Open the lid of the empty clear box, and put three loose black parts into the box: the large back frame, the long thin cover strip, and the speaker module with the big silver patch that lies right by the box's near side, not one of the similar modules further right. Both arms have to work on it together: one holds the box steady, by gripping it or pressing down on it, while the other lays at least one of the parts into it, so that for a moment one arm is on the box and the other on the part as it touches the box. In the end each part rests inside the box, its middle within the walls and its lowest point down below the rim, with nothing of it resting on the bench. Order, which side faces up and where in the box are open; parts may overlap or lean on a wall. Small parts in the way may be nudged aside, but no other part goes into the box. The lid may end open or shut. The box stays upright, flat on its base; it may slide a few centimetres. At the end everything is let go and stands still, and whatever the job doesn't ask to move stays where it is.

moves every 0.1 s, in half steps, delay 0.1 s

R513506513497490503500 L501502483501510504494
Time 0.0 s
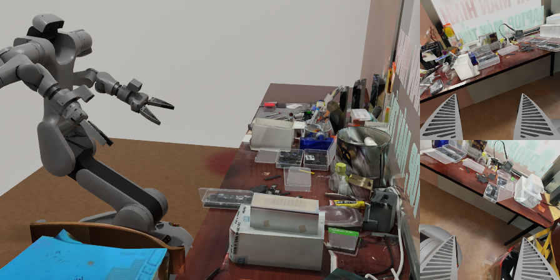C520 R414651648573564477503463407119e290616631 L455664774588538471459529413119e299623824 E500530

R525510523494480506500 L503502463503522509494
R535512530490472508490 L506498448504528511488
R543514534488470508490e544454466 L508494441504532511492
R544514536486468509490e547446465 L509494438505534509488
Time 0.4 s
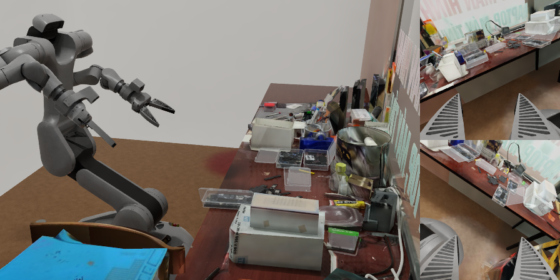C520 R419653653573566485519459411111e296613627 L455666767579545460444527422106e308630830 E500530

R540524544487466511495 L511492439505534509492
R539524542489466510491 L509494440506534511488
R542516539488468508493 L512496441506532511492
R542514539486468509490 L512496441506532511488
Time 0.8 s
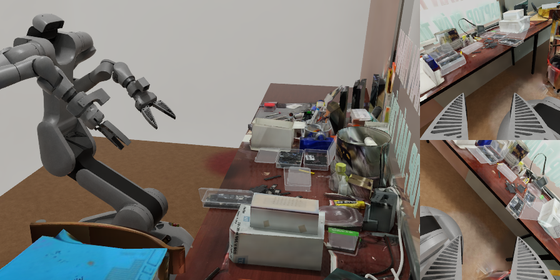C520 R427658661571570496541454422098e306605621 L455667755563554444425524438090e332641839 E500530

R545514540486466509494 L513496445506532511492
R545516540488466508491 L514496447506532511488
R561490532486468503494 L512496447506532511492
R575480534482464502491e638564483 L512496447508534510488
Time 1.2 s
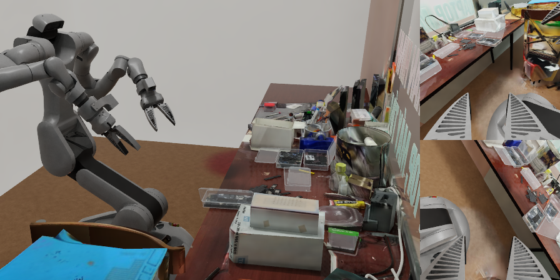C520 R432666669564576507561455435084e316603618 L455668742543561433411517458073e361644845 E500530

R584480542478456505494e649556486 L515498449508532510492
R596478561477448506490e661544490 L517496450505532509488
R604476577475440506494e668524492 L515494451506532511492e620436506
R606476583473436507492e668504497 L517494450505532509488e619426502
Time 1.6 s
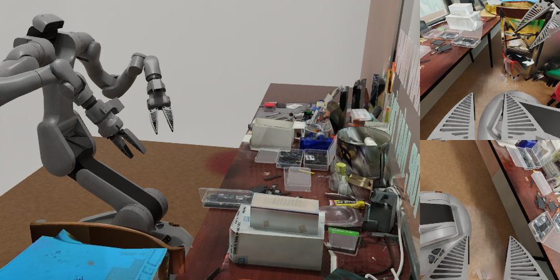C520 R437670671560579511570455445071e326609617 L454669730518566427402508482056e386638846 E500530

R603478580471434508495e663488501 L529494461508528506492
R592478568471438508493e647476504 L523490463506524504491
R578482558473444507500e628470506 L522484465503522503495
R559476531477462501500e590470504 L515486480501512502500e546458493
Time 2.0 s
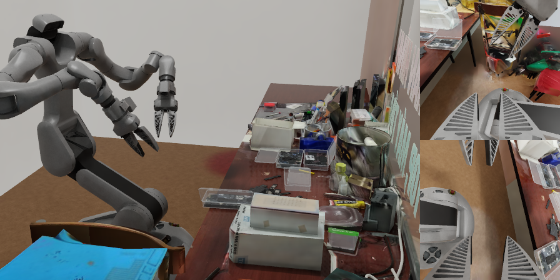C520 R447672682551584520584456469061e342612617 L455670721499570429400501503041e406627844 E500530

R541466509488484496500e547478501 L515486495e518470504
R518478503 L510496505
R504496501
hold
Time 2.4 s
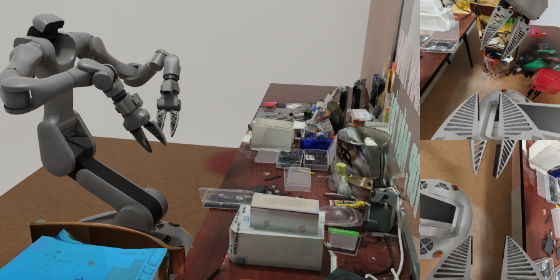C520 R453668685549585520587454483060e352609618 L457669720496570429400501506040e411622843 E500530

hold
B505501499
B510502499
B515503499
B519504499
B520505499
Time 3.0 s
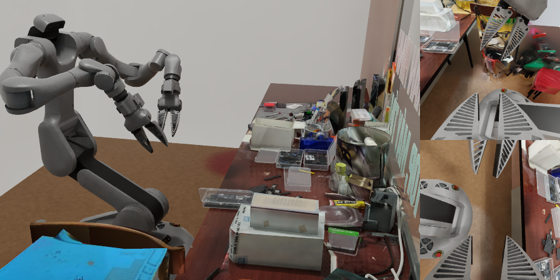C520 R455669684549585520587454482060e353609617 L459668719496570429400501506040e412622843 E500530

B521505499
B521506499
B521506499
B521506498
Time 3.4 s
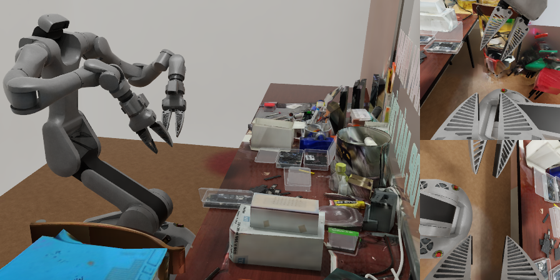C520 R459669684549585520587454482060e358609617 L463668718496570429400501506040e417622842 E500530

B521506498
B521506499
B521506499
B521506499
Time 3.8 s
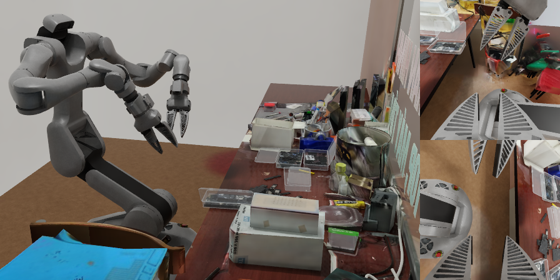C520 R464669683549585519587454482060e363609616 L468668718496570429400501507040e422622841 E500530

B521506499
B521507499
B521507499
B521507499
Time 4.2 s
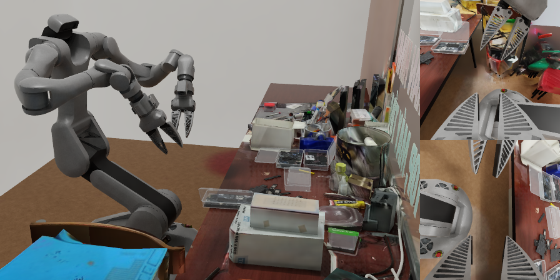C520 R469669682549585519587454482060e367609615 L473668717496570429400501507040e427622841 E500530

B521506499
B521506498
B520506498
B520506499
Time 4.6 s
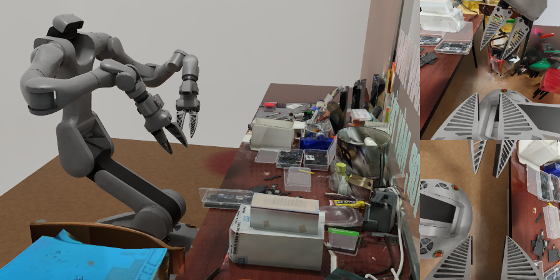C520 R474669682549585519587454482060e372609615 L478668716496570429400501507040e432622840 E500530

B520506499
B521506499
B521506499
B521506499
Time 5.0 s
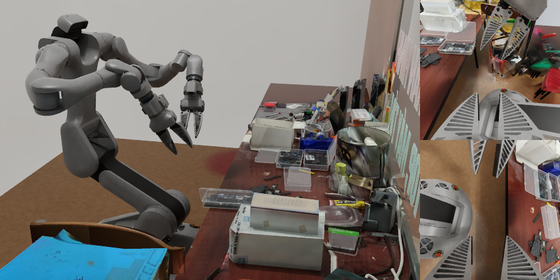C520 R478669681549585519587454482060e377609615 L483668716496570429400501507040e437622839 E500530

B521507499
B521507499
B521507498
B521506499
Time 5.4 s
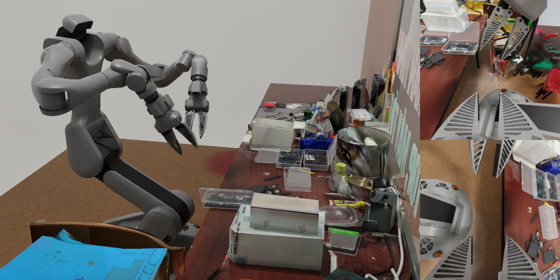C520 R483669680549585519587454482060e381609614 L488668715496570429400501507040e442622839 E500530

B521506499
B521506499
B521506499
B521506499
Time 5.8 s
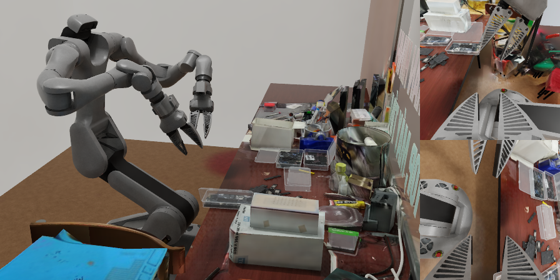C520 R488669680549585519587454482060e386609614 L492668714495570429400501507040e447622838 E500530

B521506498
B521506499
B521506499
B521506499
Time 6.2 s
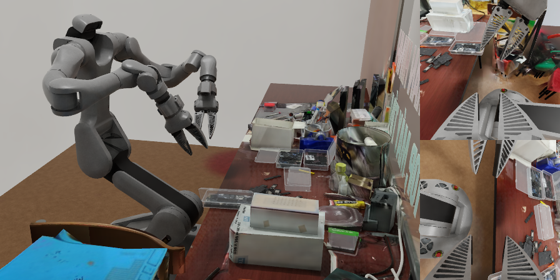C520 R493669679549585519587454481060e391609613 L497668714495570429400501507040e453622838 E500530

B521507499
B521507499
B521507499
B521506498
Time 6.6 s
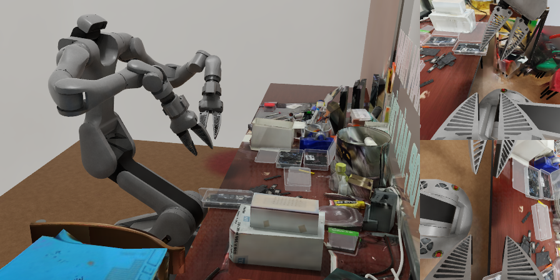C520 R498669678549585519587454481060e396609612 L502668713495570429400501508040e458622837 E500530

B521506498
B521506499
B521506499
B521506499
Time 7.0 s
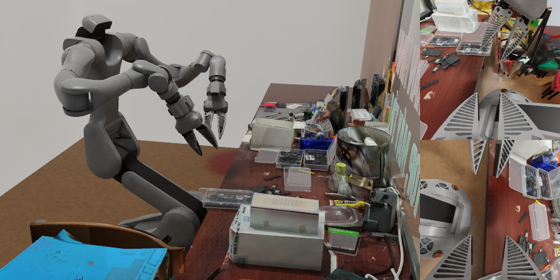C520 R503669677549585519587454481060e400609612 L507668712495570429400501508040e463622836 E500530

B521506499
B521506499
B520507499
B520507499
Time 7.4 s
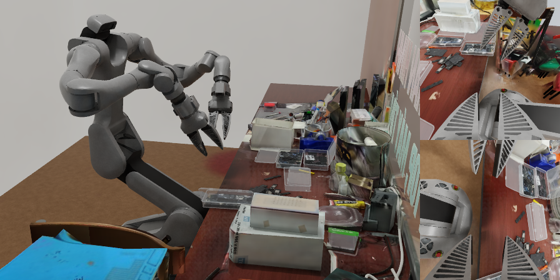C520 R507669677549585519587454481060e405609611 L512668711495570429400501508040e468622836 E500530

B520507498
B521506498
B521506499
B521506499
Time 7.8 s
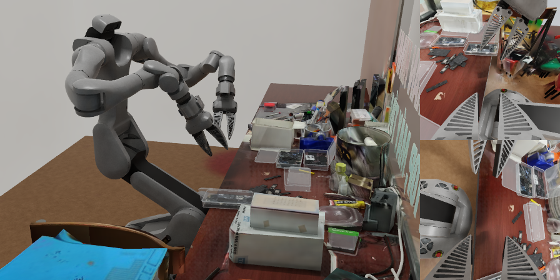C520 R512669676549585519587454481060e409609611 L517668711495570429400501508040e473622835 E500530

B521506499
B521506499
B521506499
B521506499
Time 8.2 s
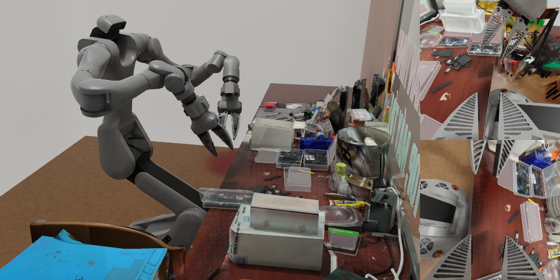C520 R517669675549585519587454481060e414609610 L521668710495570429400501508040e478622834 E500530

B521506499
B521506498
B521507498
B521507499
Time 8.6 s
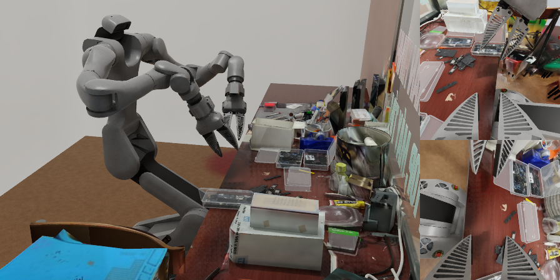C520 R522669674549585519587454481060e419609610 L526668709495570429400501508040e483622834 E500530

B521507499
B521506499
B521506499
B521506499
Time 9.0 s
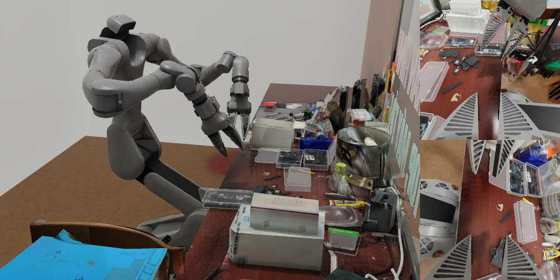C520 R526669674549585518587454480060e424609609 L531668709494570429400501509040e488622833 E500530

B521506499
B521506499
B521506499
B521506499
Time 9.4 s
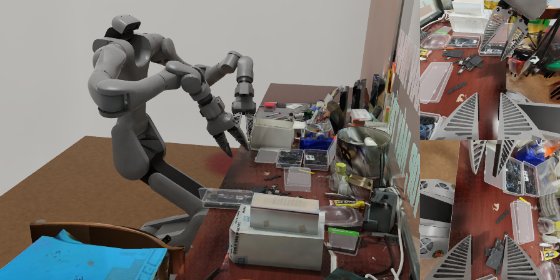C520 R531669673549585518587454480060e428609608 L536668708494570429400501509040e493622832 E500530

B521507499
B521507499
B521507498
B520506498
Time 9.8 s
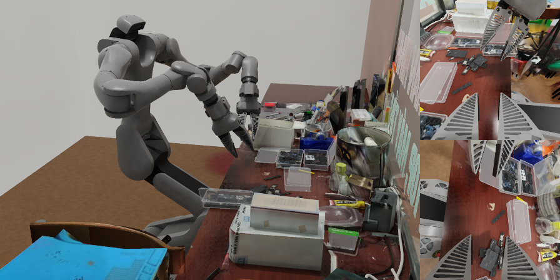C520 R536669672549585518587454480060e433609608 L541668707494570429400501509040e498622832 E500530

B520506499
B520506499
B521506499
B521506499
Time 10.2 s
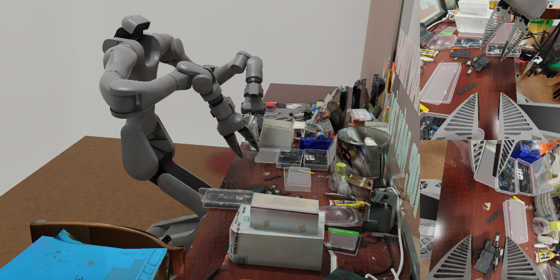C520 R541669672549585518587454480060e438609607 L546668706494570429400501509040e503622831 E500530

B521506499
B521506499
B521506499
B521507499
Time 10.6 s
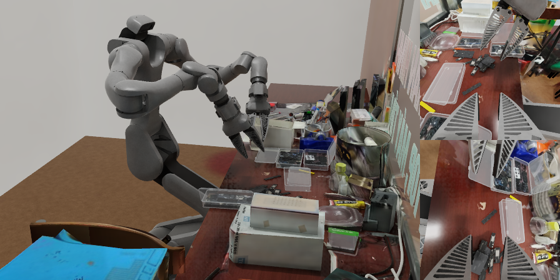C520 R546669671549585518587454480060e442609607 L551668705494570429400501509040e508622830 E500530

B521507498
B521507498
B521506499
B521506499
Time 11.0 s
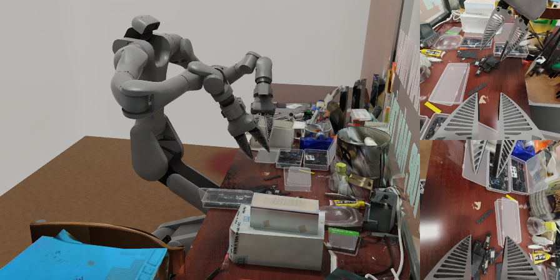C520 R550669670549585518586454480060e447609606 L555668705494570429400501509040e513622829 E500530

B521506499
B521506499
B521506499
B521506499
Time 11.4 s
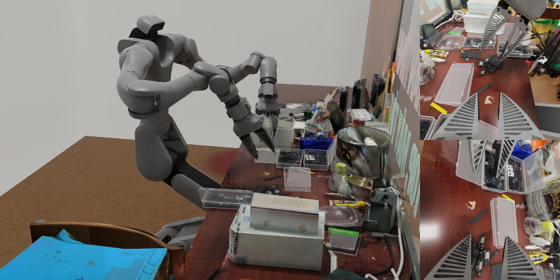C520 R555669669549585518586454480060e452609605 L560668704494570429400501509040e518622829 E500530

B521506499
B520506499
B520507499
B516506499
